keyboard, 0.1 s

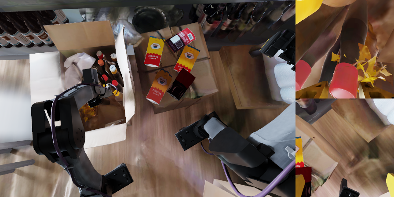R 379 386 201, 26 89 38, 81 1 -58, 93. L -307 778 184, -37 93 8, 39 23 -89, 31. Camera 1026, -1 97 23, 100 1 0

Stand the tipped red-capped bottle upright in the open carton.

L> d2 w2 x2
